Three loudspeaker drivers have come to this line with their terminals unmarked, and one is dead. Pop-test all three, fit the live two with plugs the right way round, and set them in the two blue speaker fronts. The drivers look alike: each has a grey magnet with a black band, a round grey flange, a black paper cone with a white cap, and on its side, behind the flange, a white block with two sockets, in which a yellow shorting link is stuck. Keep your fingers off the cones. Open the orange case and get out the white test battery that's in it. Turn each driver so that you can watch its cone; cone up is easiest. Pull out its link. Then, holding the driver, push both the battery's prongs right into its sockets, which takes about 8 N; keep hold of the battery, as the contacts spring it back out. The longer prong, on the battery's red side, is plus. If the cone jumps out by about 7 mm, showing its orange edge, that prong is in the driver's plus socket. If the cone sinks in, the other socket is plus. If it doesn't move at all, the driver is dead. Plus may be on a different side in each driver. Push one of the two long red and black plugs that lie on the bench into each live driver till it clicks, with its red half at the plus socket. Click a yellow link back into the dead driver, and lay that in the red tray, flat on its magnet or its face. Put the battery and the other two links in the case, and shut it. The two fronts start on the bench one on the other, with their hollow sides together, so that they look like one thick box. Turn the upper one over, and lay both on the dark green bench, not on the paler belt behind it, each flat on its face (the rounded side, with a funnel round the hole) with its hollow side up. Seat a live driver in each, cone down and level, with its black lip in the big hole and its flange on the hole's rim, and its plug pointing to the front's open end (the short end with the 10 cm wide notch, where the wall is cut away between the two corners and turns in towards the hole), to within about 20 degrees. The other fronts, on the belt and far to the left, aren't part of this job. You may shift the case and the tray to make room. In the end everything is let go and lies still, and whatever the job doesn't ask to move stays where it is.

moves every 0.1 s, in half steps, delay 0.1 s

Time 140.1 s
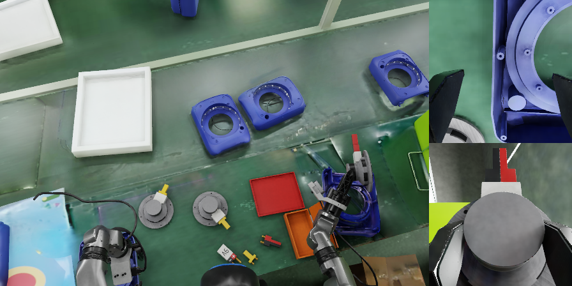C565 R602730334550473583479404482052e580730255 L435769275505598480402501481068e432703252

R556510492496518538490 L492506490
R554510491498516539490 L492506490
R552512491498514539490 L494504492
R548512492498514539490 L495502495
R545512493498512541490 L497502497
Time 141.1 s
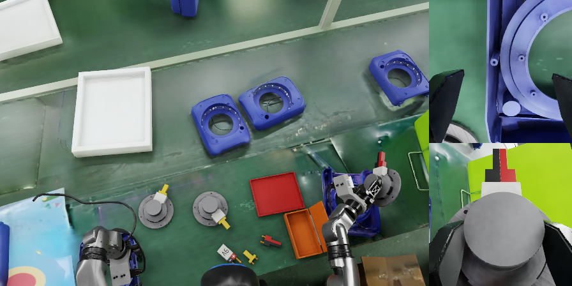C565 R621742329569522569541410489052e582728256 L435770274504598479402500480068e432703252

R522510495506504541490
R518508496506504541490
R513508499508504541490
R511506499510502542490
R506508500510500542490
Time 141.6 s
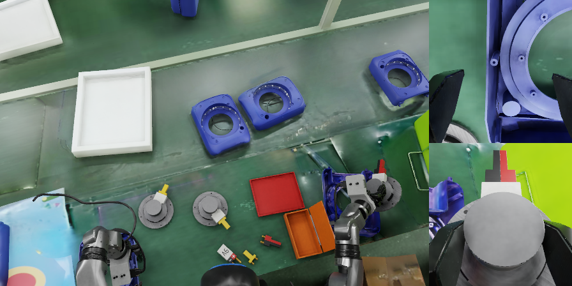C565 R623748328561542567567427485052e582727256 L435770274504598479402500480068e432703252

R504506501512500540490
R500506500512498540490
R496502501514498541490
R491498502516496540490
R492500500519496538490
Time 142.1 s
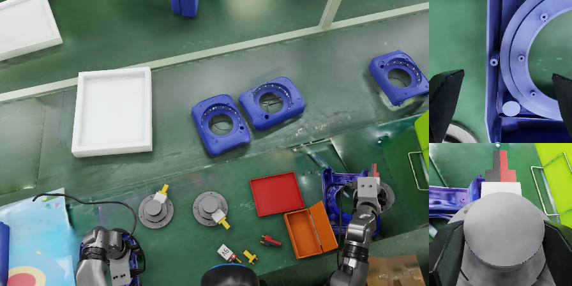C565 R622753327544556570587455481052e583726256 L435770274504598479402500480068e432703252

R487498501521494539490
R481498503521494539490
R476498504523492539490
R472496503523492537490 Le503490505
R482500504519494524490 Le503490505
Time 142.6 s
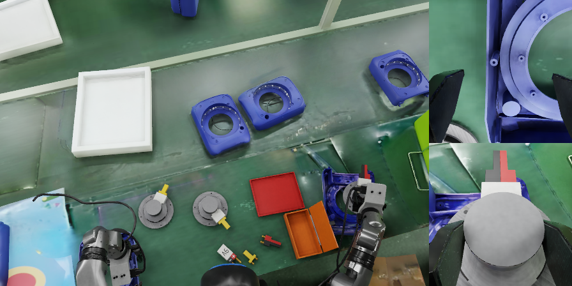C565 R618756326522557579598491480052e583727254 L434770274504598479402500480068e432703252

R491502504511496511490
R498504506508496502490 L498504491
R499504504506498500490
R499506504 L500496506
R499504504505498497490
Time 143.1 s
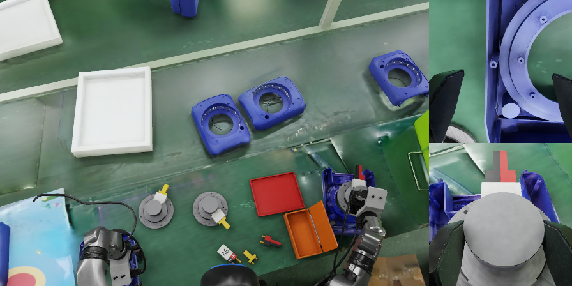C565 R616759326517555582598500480052e582729253 L435770274504598478402500480068e432702252

R503504503
R503498503
R503494503
R501490504503496497490
R501490504503496497490
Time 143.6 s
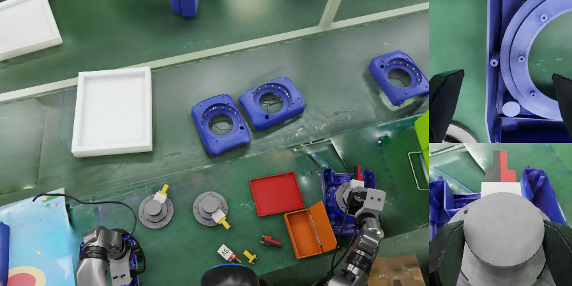C565 R616761326516554583598502480052e581730253 L435770274504598479402500480068e432702252

R501490504502496494490
R500488506502496494490
R501490504
R501490504
R501494502
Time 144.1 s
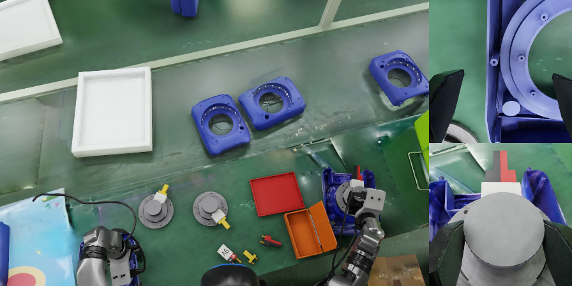C565 R616760326515554583598501481052e582730253 L435770274504598479402500480068e432702252

hold
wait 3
R499510498502502499490 L499524496
R495518495504502499490 L500544492502502501500
R495522495506502500490 L500552492
R499514496 L501532498
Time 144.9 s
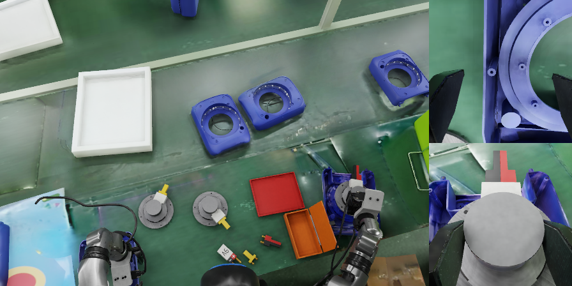C565 R615762326515552584598500482052e581731253 L435774273504598478402500480068e432703252

R501512496 L501526498
R503516495 L498526493
R503518495 L500528492
R502516494 L498520493
R499514498 L497516495
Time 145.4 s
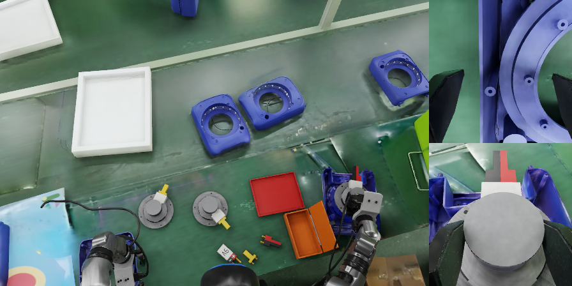C565 R615763326517550585598500481052e580732252 L435780272504598480402500481068e432706253

R499514498 L498516493
R499516496 L498518493
R497516497 L498518491
R496514499 L498516493
R499512498 L498510493
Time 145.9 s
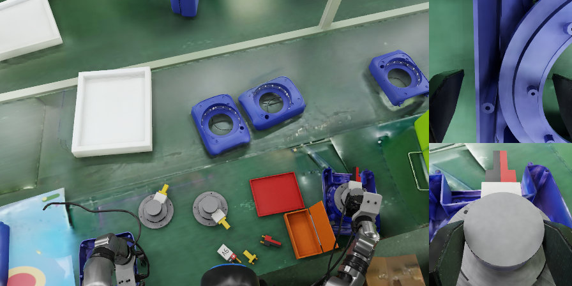C565 R615765326517550585598500481052e580732252 L435784272504598480402500481068e433707254

R498508499 L497504495
R499508498 L497502495498500499460
R496506499 L498502493498500499460
R497506497 L498502493498500499460
R499506498 L502500494498500499460
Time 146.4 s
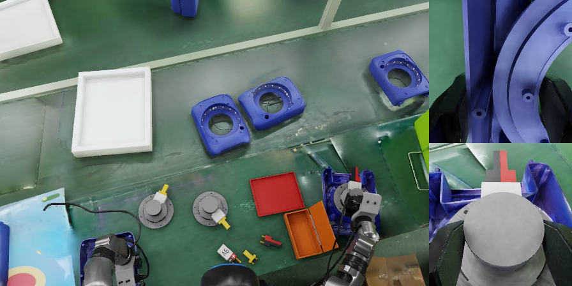C565 R615766326517550585598500481052e580733253 L435785272503598480402500482043e433708254

R499504498 L501500496500500500460
R501504498 L501500496500500500460
hold
hold
hold
